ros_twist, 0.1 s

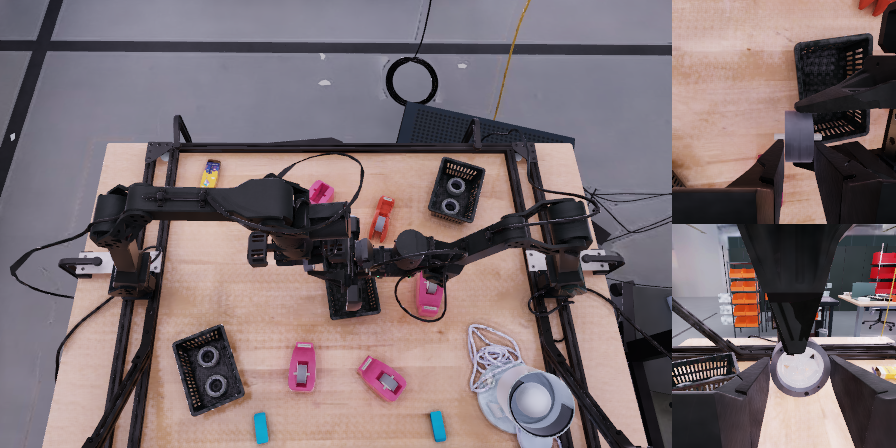R 0 76 177, 0 100 0, 100 0 0, 34. L -3 90 202, 0 -17 -98, 0 -98 17, 18. Camera -302 61 1060, 40 -3 -92, -1 -100 3

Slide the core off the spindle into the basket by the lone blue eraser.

right_twist: {linear: {x: 0.000, y: 0.000, z: 0.000}, angular: {x: 0.00, y: 0.00, z: 0.00}}
right_gripper: {position: 0.000}
left_twist: {linear: {x: 0.000, y: 0.000, z: 0.000}, angular: {x: 0.00, y: 0.00, z: 0.00}}
left_gripper: {position: 0.031}
